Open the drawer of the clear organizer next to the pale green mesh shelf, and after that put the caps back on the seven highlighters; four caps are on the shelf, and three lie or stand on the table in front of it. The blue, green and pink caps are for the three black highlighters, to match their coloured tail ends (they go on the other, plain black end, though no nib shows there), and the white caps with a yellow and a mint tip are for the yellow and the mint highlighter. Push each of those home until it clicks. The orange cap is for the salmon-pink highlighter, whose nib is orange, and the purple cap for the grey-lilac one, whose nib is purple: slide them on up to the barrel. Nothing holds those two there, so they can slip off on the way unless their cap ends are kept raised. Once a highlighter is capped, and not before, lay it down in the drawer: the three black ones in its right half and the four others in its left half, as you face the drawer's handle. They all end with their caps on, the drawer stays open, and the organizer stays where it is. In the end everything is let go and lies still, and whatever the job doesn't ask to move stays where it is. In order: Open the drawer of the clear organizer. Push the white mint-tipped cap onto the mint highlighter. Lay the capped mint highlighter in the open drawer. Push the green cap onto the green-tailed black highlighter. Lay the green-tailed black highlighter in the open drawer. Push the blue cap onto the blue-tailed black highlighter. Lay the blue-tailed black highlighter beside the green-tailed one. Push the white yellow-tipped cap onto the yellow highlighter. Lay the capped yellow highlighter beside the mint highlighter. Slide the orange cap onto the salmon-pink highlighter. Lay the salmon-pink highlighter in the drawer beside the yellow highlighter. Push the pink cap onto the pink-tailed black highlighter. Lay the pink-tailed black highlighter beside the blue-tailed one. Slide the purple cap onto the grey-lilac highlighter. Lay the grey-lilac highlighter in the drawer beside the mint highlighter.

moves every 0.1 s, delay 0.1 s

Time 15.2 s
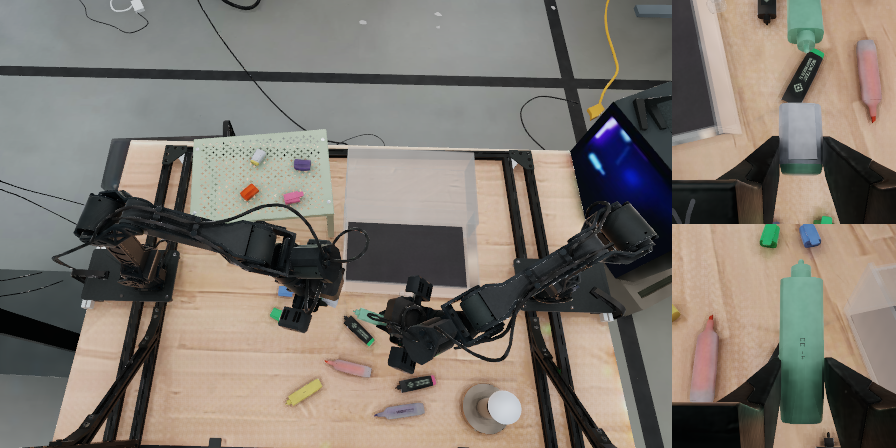C566 R522728297433572520530501595023 L493720308543589486472498404022

hold
hold
L501498498
L503495496500500501490
L509497495
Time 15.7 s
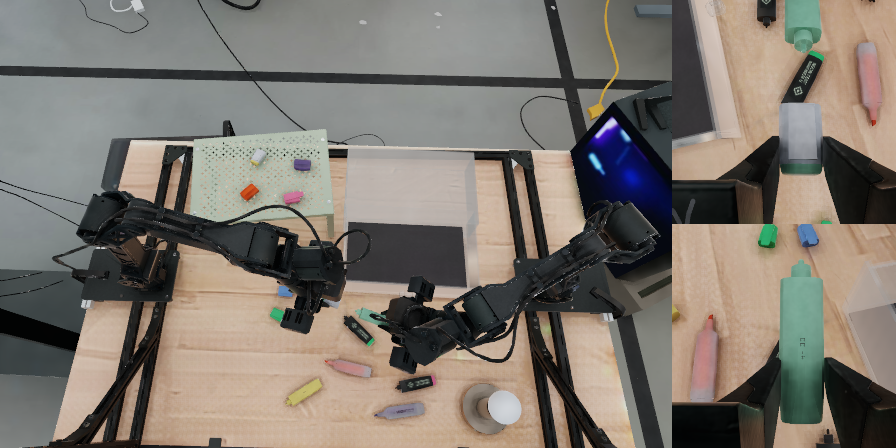C566 R522728297433572520530501595023 L494720307543589486472498404022

L514503496
L516506496
L516506495
L516505494
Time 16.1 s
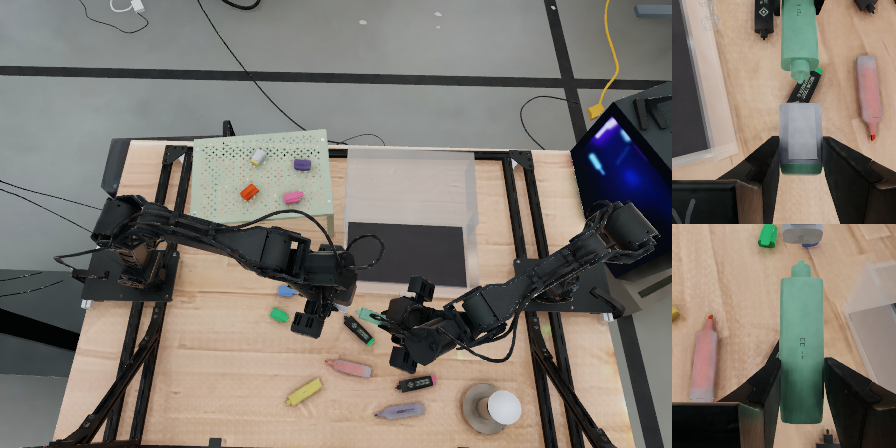C566 R522728297433572520530501595023 L499721305542590486472498404022

L516505495
L516505496
L515505496
L513505496
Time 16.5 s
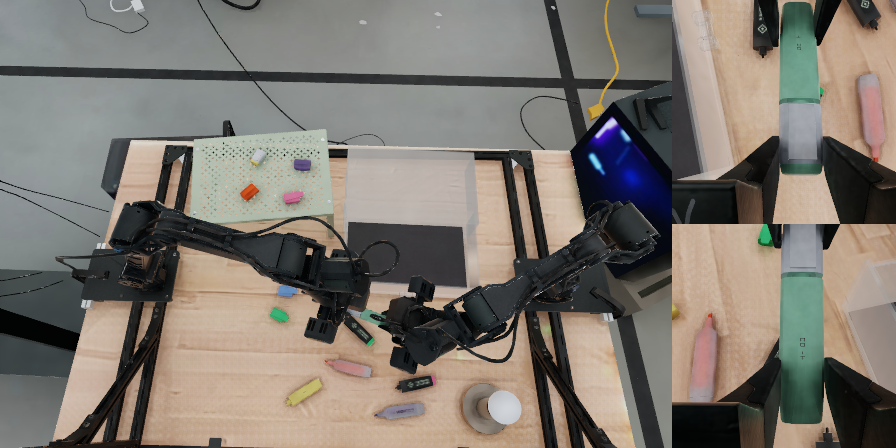C566 R523728297434572520530501595023 L505723303542590486472498404023

L514504496
R498497501 L509501497
R497496502 L505500499
R496495502 L498497501
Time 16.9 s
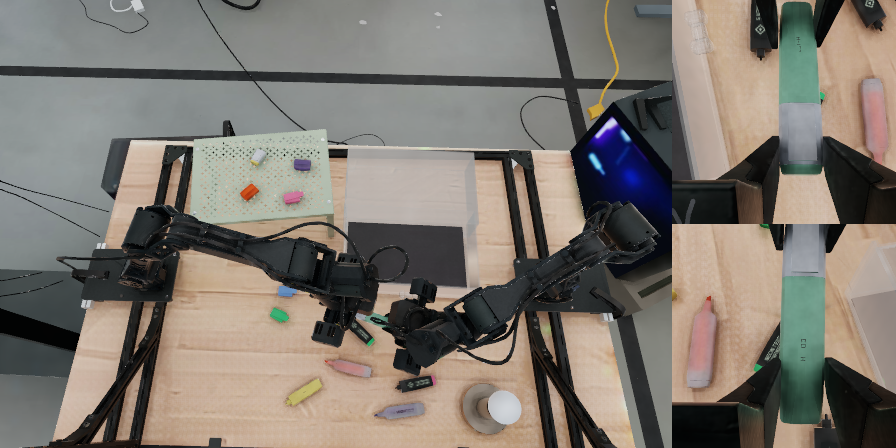C566 R525730296436575519528500596023 L507725302539591487472498404022

R495495502 L492494502
R495495501 L492495504
R498496501 L493498503
R499498500 L496499501
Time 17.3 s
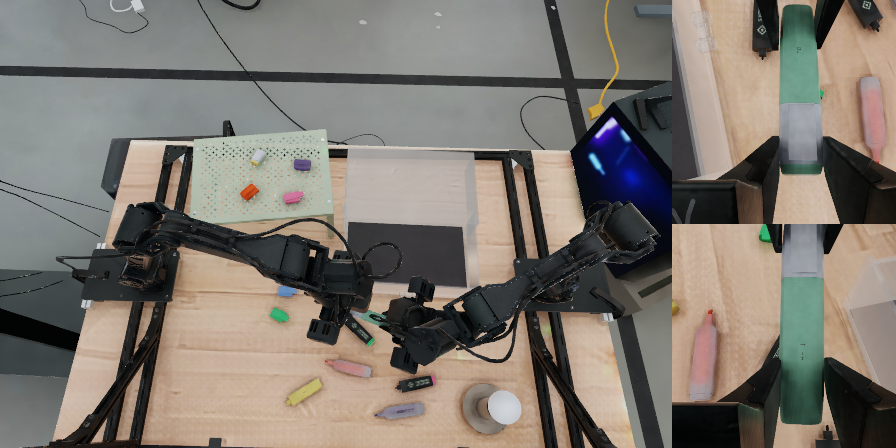C566 R523728297434572520530501596023 L506723303542590486472498404022

hold
hold
hold
L500502500
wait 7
L499500500
L498500501
L498500501
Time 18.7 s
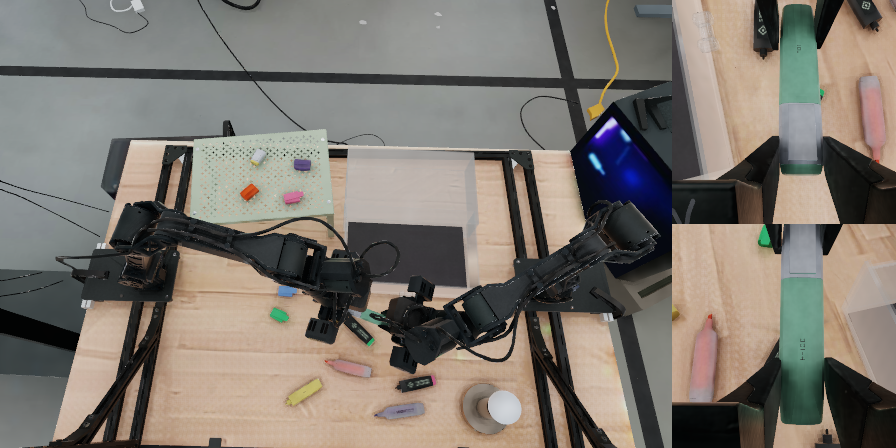C566 R522728297433572520530501595023 L505723303542590486472498404023

hold
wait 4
L500500500500500500524
L500500500500500500524
L500500500500500500520
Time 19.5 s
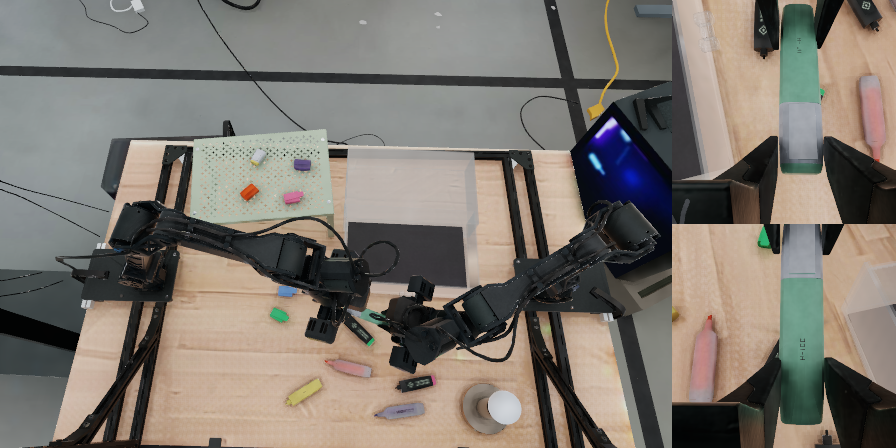C566 R522728297433572520530501595023 L505723304542590486472498404033

hold
hold
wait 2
L483500503498501496500
L467500507497503492500
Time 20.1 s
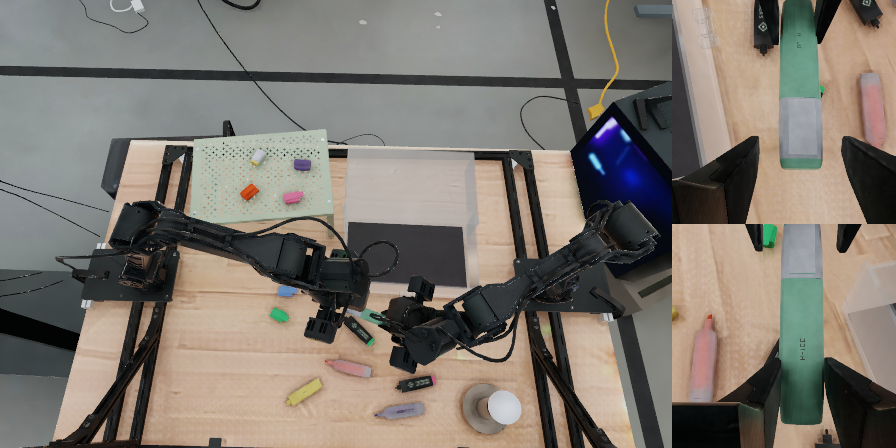C566 R522728297433572520530501595023 L504723304543589486472498404045

R502497514500509498490 L450512509496504487500
R504495528499518496490 L440524508496505485500
R505493545496529494490 L437534507495505484500
R507494554494535491490 L438536507494506484500
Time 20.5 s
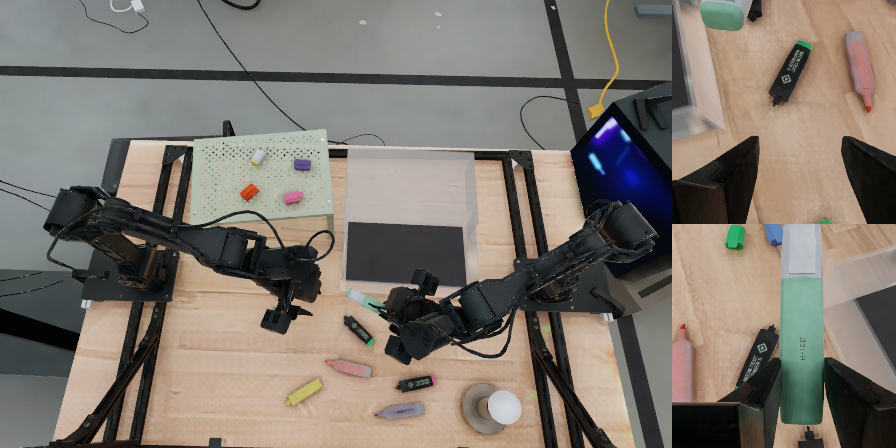C566 R523726304440574530545501589023 L483729307557580478467498406045

R507502555492536491490 L444536506494505485500
R507511552491536491490 L450534505495505487500
R506523542491533493490 L464524503496503490500
R505530534492531495490 L474518502497503493500
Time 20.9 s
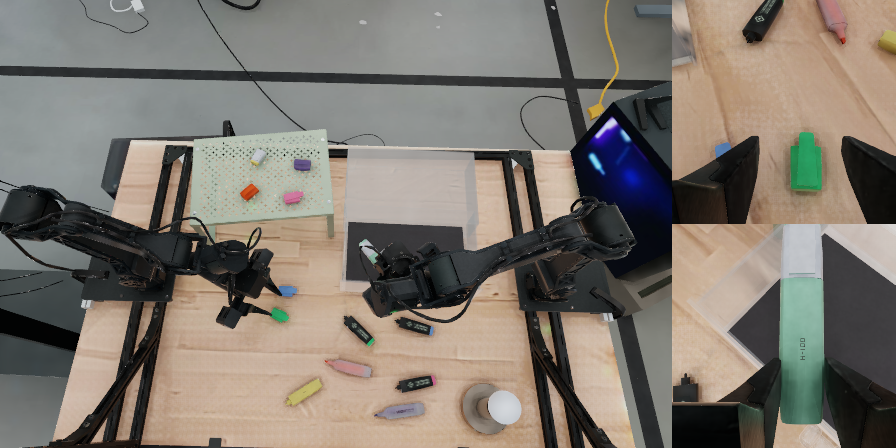C566 R526727323465583544579501561023 L464741310568566469461497408045

R503534524495528498490 L487508500499501497500
R501534519498526499490 L495504500
R501532514500523499490
R501528512500521500490
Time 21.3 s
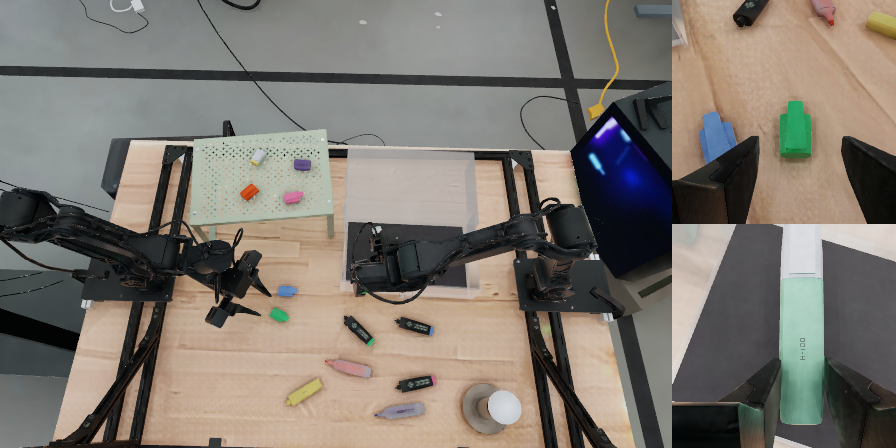C566 R527741335490587548598500521023 L457745311572561466459498409045

R501523510500517500490
R501521508500514500490
R501515506500511500490
R501512504500508500490
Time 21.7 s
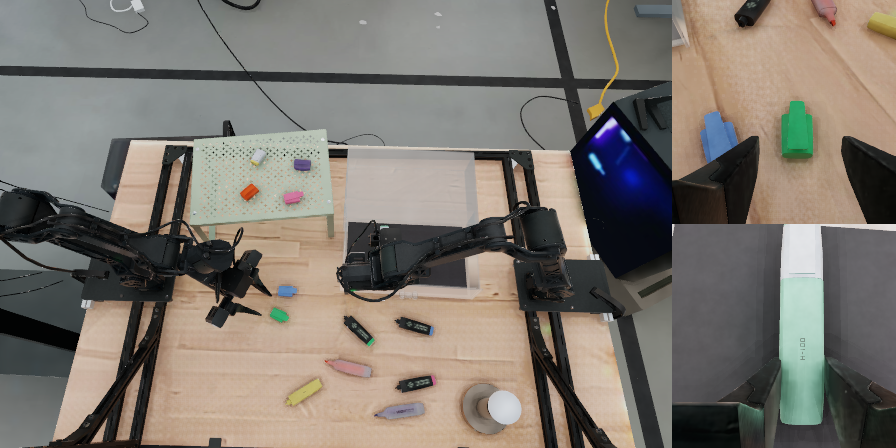C566 R527750339501587549600500498023 L458745311572561466459498409045

R500506502500504500490
R500502501
hold
hold
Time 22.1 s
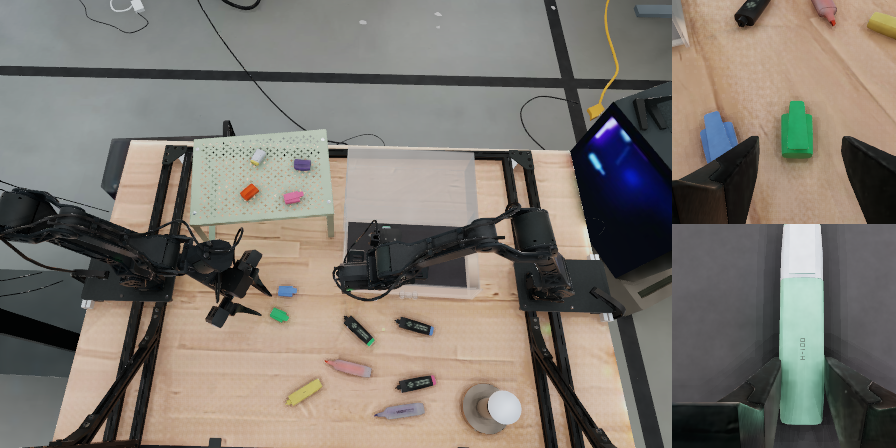C566 R527753340504587549600500492023 L458745311572561466459498409045

hold
R500500500500500500514 L506510496500501500500
R500500499500500500511 L512519494
R499484494497500500509 L514521493500501499500
R498468489494500501500 L513520494
R494453476491494501513 L509516496500501500495
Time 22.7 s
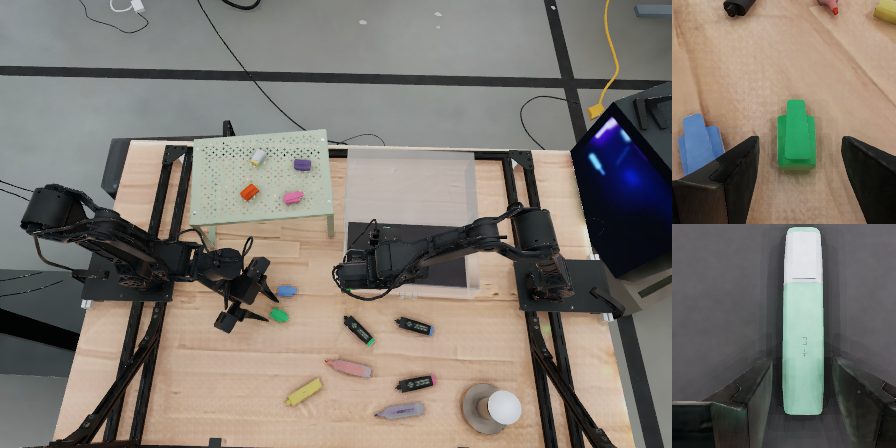C566 R527749339504588547600500492032 L461752308571561465458498409045

R492446466490488500513 L508511497499500500495
R485456453489476499508 L504507499500500500460
R481470444488468498500 L502501499500500499460
R477491437489463496500 L500500500500500500472
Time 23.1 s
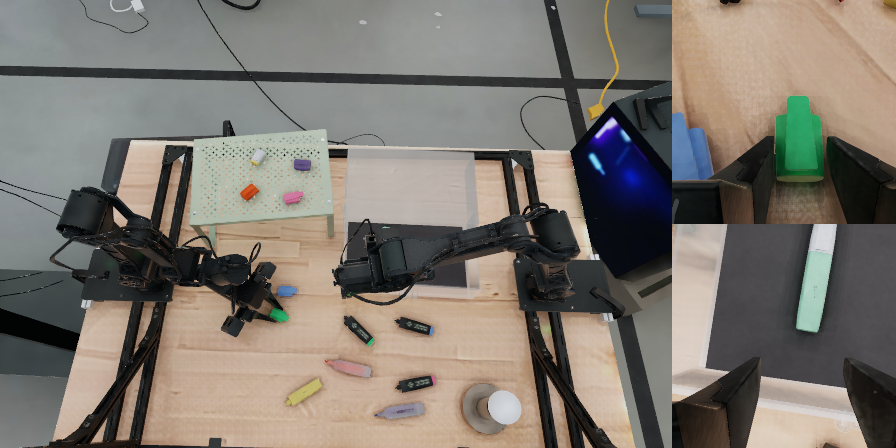C566 R523731323495594534599500515045 L464756307571561465457497410027

R476504436490462495500 L500500500500500500475
R479519446491467495500 L502483502501499501475
R482526454492473495500 L504467503501498502476
R489527473495483496500 L507450506502496505490
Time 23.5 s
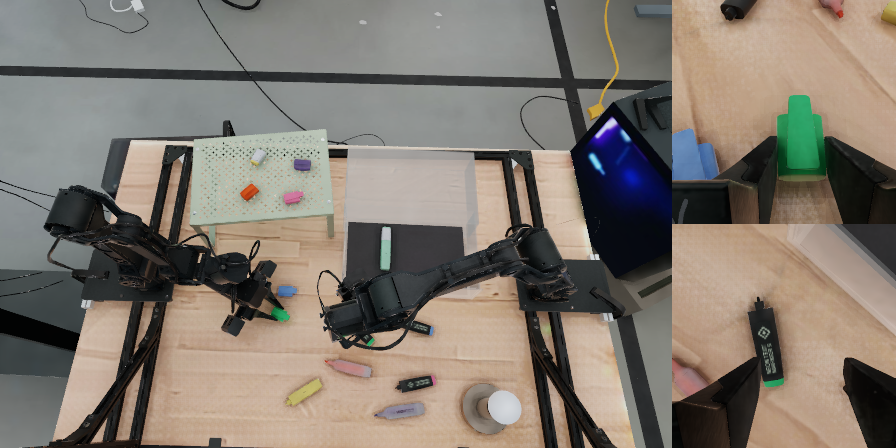C566 R515732302489598517582499557045 L465753307572560465458498409025

R495524486497490497500 L511437509502495505490
R498514496498496498500 L513431511502494505490
R499505499 L513432511502494505490
L512438511502495504490
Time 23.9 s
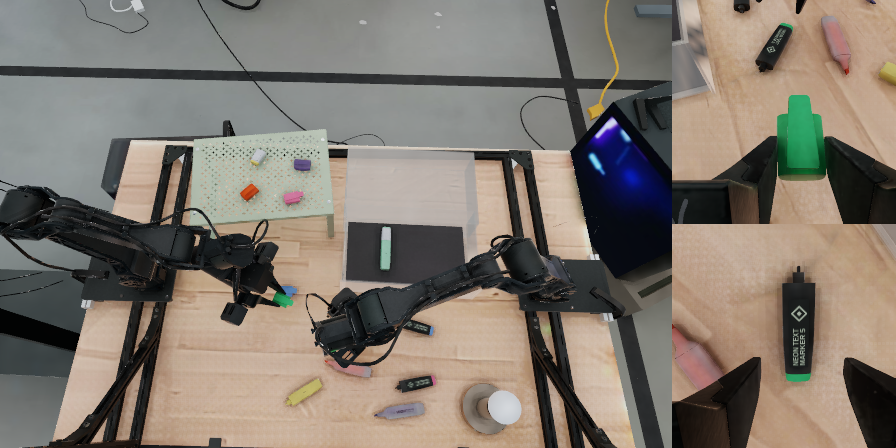C566 R513741294492599510572499569045 L469728311568568472464497407025

L511445510502495504490
L509460507501497503490
L506472505500498503490
L503487503
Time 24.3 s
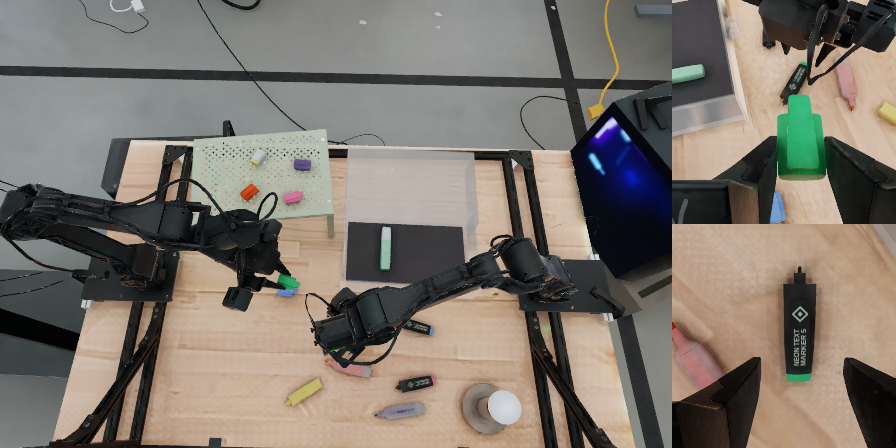C566 R513741294492599510572499569045 L474708314566572478470498405025

L501496501
hold
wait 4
R503513498
R505527498500499500500
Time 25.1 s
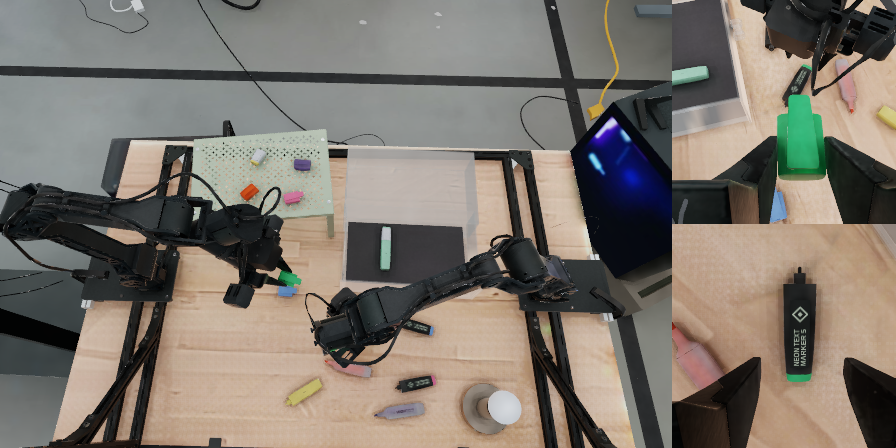C566 R513742294492599510572499569045 L474706315565572478470498405025

R505532498
R503529498500498500500
R502522498500499500495
R501517499500499500495
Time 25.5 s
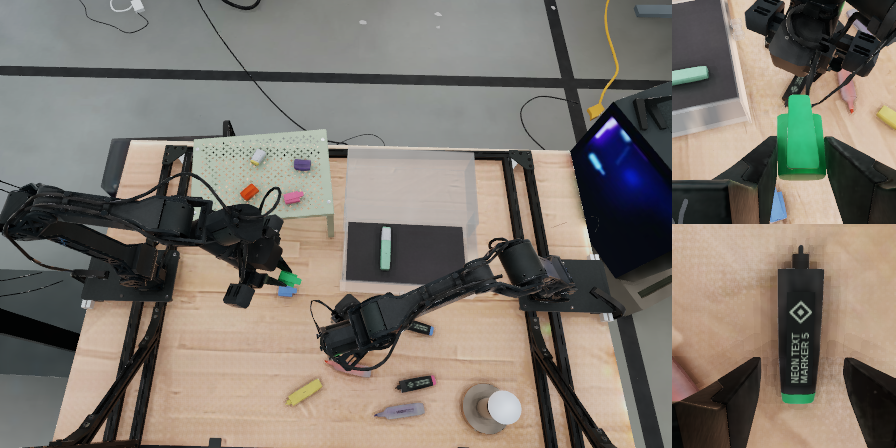C566 R515753294492599510571499571044 L474706315565572478470497405025

R500508500500500500460
R501504500500500500460
R500500500500500501472
R501501500500500500477
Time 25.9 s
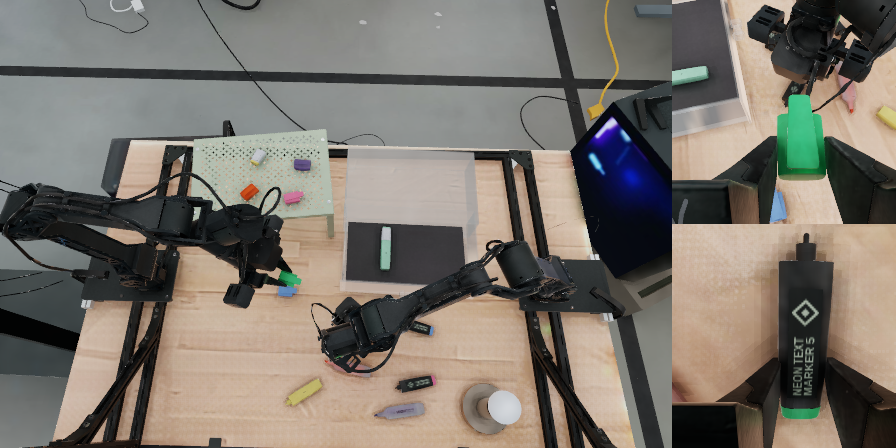C566 R515756293491599510570499571024 L474706315565572478470497405025

R500500500500500500477
R500500500500501500477
hold
hold
R502483501501493501490 L513508496
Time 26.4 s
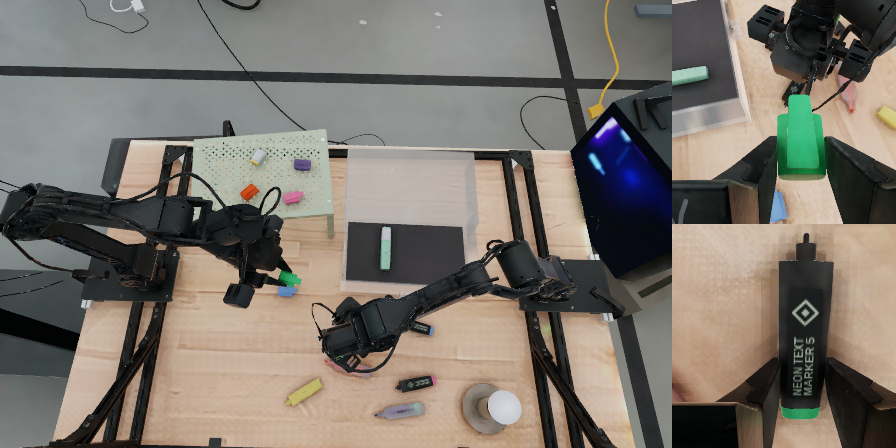C566 R515756293491599510571500571024 L474706315565572478470497405025

R504468501503486503490 L524517492
R511453503504479505490 L534522489
R516446505504476506490 L537524488
R517451505503478506490 L535522488
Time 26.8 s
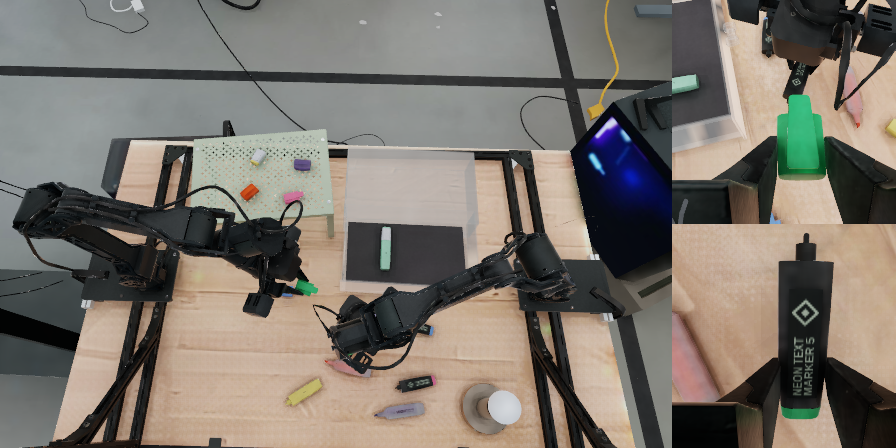C566 R518743294484598511555500584024 L484713311565573477470497405025

R517460504502482505490 L530520490
R514473504501487503490 L523515493
R509480503501491503490 L516511494
R505491501501495502490 L508505497
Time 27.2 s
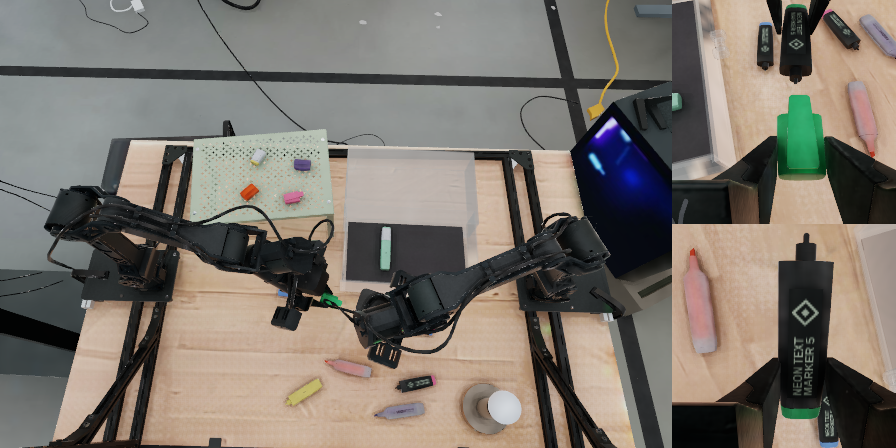C566 R524728296476597508533500594024 L495721307565573478470497405025

R502497500 L503501499
hold
hold
hold
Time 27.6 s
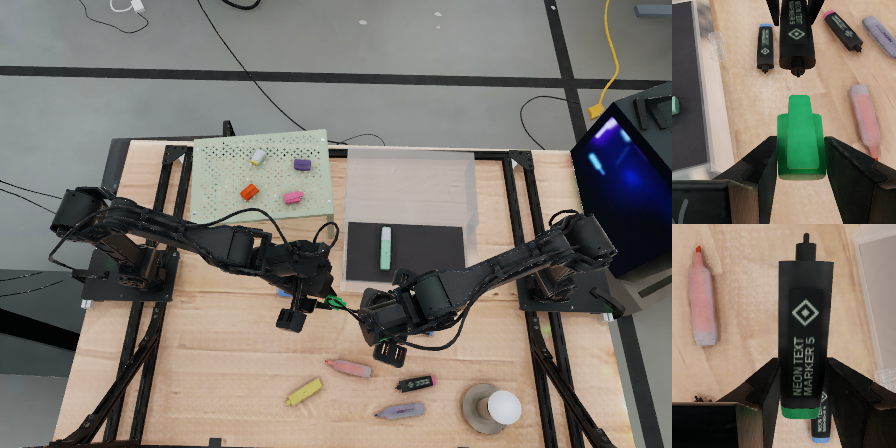C566 R524726296474596508531500595024 L496722307565573478470498405025

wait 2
L505501497500500499490
L510502496499499498490
L514502495
L516502495
L516503495
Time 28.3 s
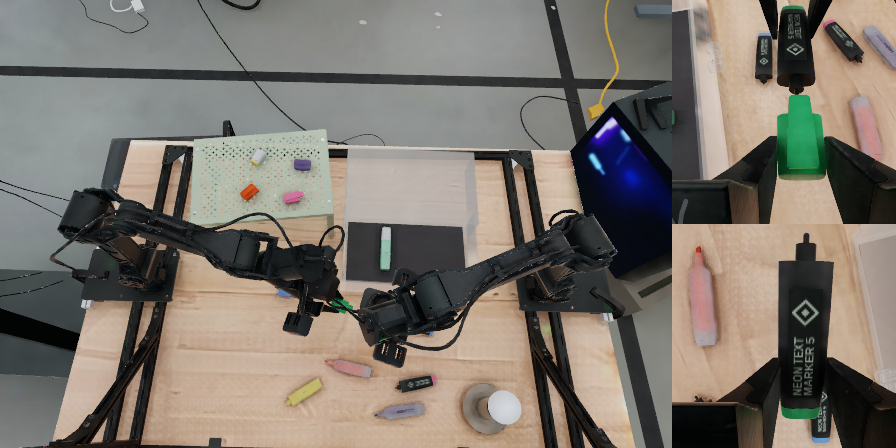C566 R524726296475596508531500595024 L500722305566571477471497404025

L516502495
L516503495
L516503495
L514503496
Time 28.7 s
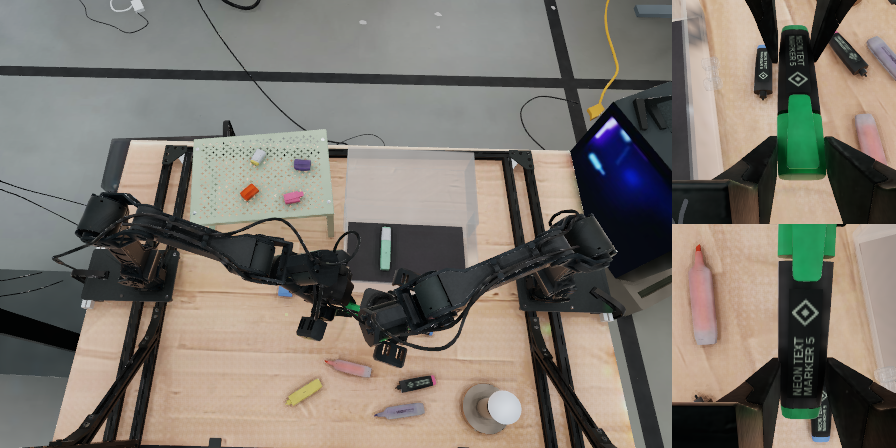C566 R525726296476597508530500595024 L506724303566571477471497404025

L513501496
R497498501 L508500497
R496498501 L505499499
R495497502 L497497502
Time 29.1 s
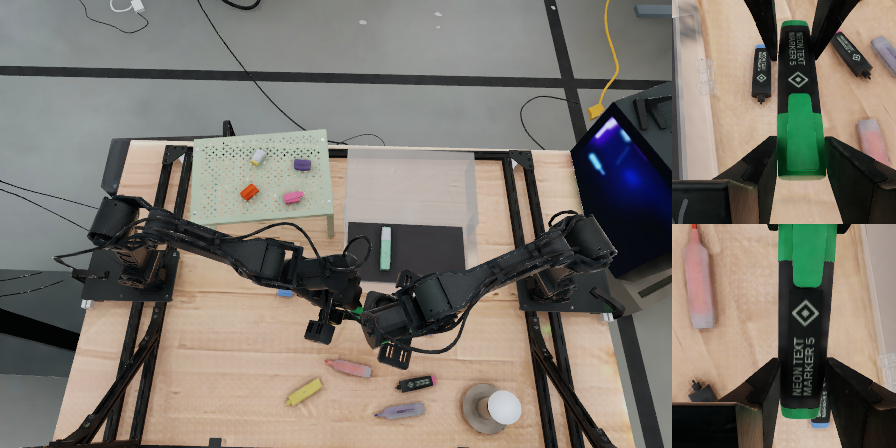C566 R528728295479598507530500596024 L509725302565573478471497404025

R495497502 L490496504
R494497502 L489495503
R496498501 L491498503
L495499502
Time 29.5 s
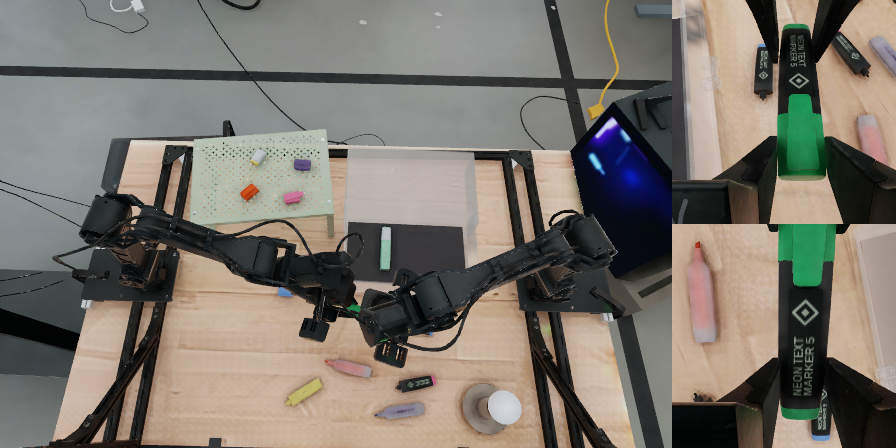C566 R525726296475596508530500595024 L506724303566572478471497404025

hold
hold
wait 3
L500500500501500500521
L500499499500500500521
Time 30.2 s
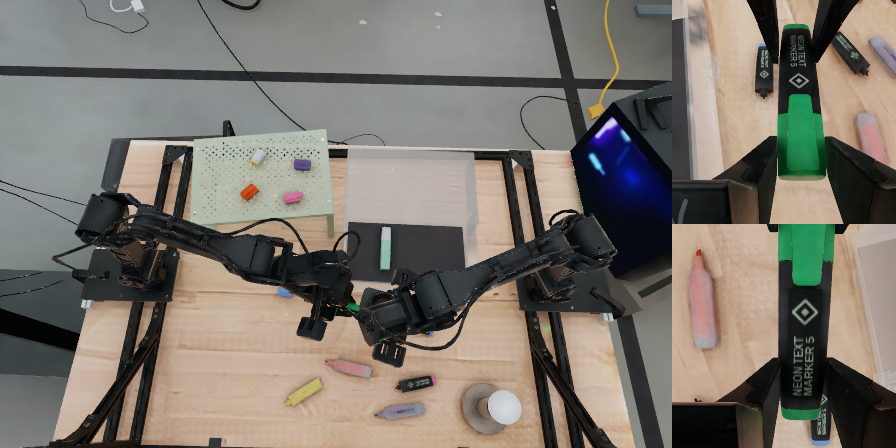C566 R524726297474596508531500595024 L506724303566571478471497404026

L500500500500500500518
hold
hold
hold
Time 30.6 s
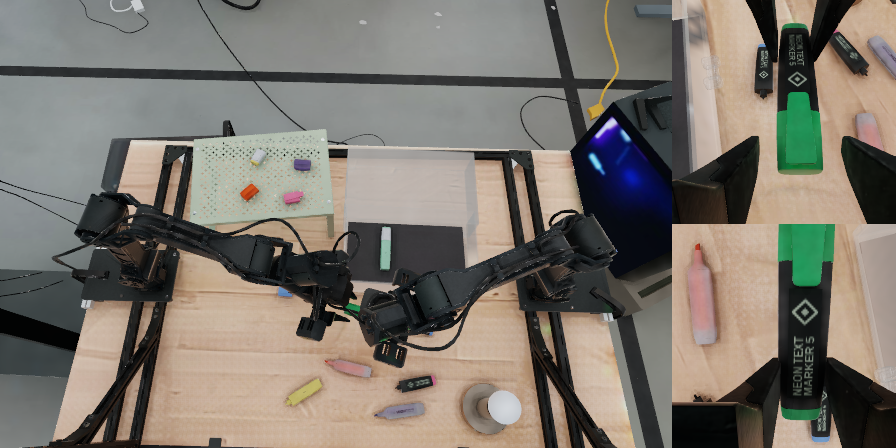C566 R525727296475596508530500595024 L506723303566571478471497404044

hold
L484502506500498499500
L468503512499497498500
R514498511500509499490 L452515519499495497500
R529498523500519498490 L444524523499493496500
R546498535500529496490 L441532524499493495500
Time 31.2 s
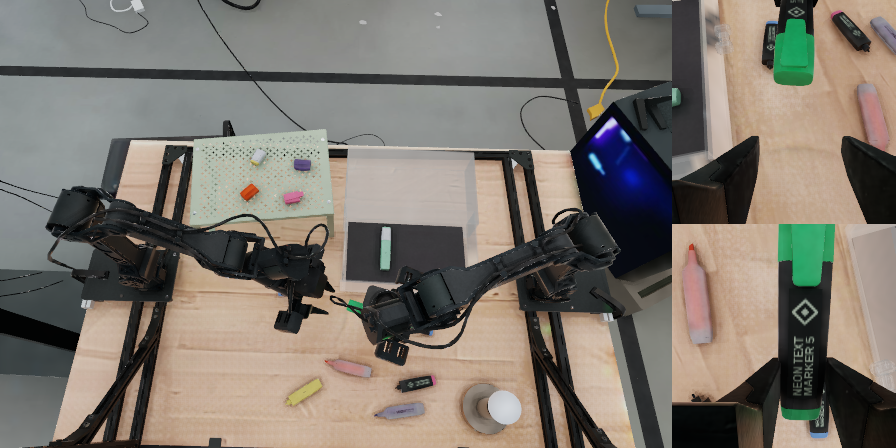C566 R528726299476597510537500593024 L491727309570569480475498403044

R556498541500534495490 L442534524499493494500
R558499545499536494490 L448534523499493495500
R557500544499537495490 L454531520499494496500
R548513541498534495490 L467523515500495497500
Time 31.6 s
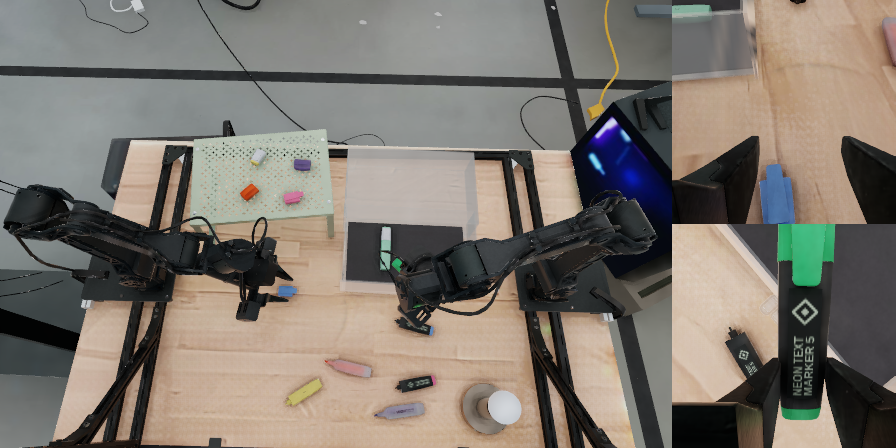C566 R549725315489598518576496565024 L469740318576563487485498401044

R540525539498532496490 L476516510500497498500
R525536532498528498490 L489507505
R514540525499525499490 L496503502
R506539518500522500490
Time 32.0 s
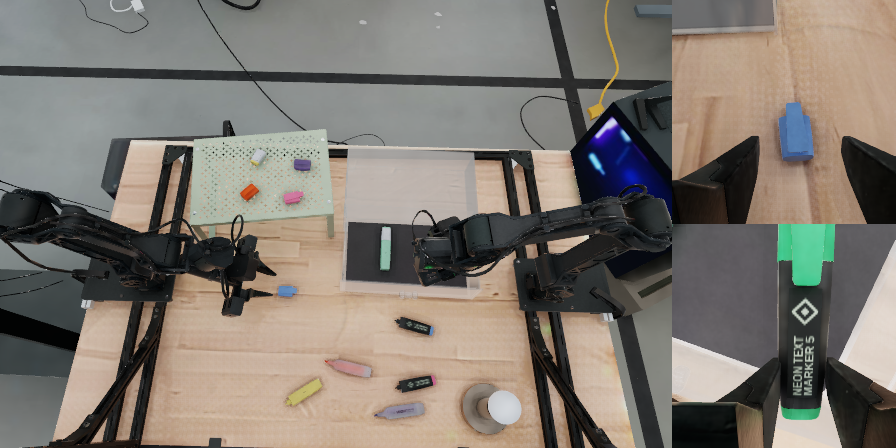C566 R562735329501598518596493528024 L461745322578562490489498401044

R503536514500520500490
R501530512500517500490
R501526510500514500490
R501520507500511500490
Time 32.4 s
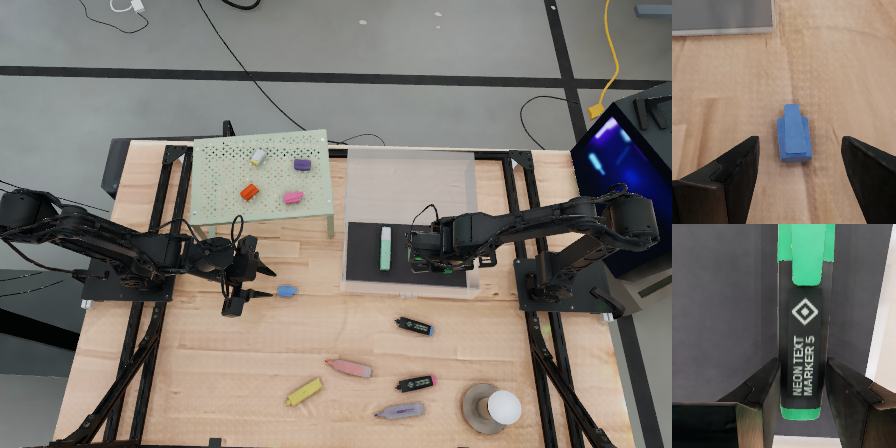C566 R563748335506598518600494501024 L461745322578561490489498401044

R502516505500508499490
R501508503500504500490
R500502501
hold
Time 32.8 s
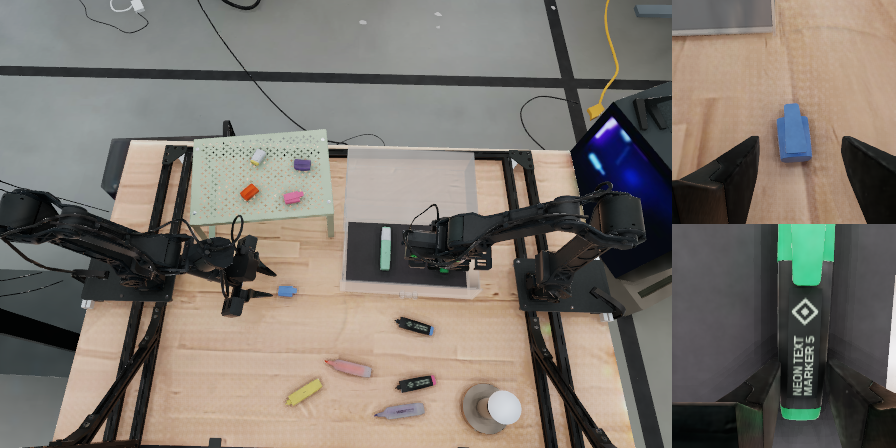C566 R563753337508598517599494492024 L461745322578561490489498401044

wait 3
R500500499499500500514 L506510499500497500500
R500500500499500500510 L512519499500495500500
R500483498500490499508 L514522499500495499500
R499466498500481499500 L513521499500496499500
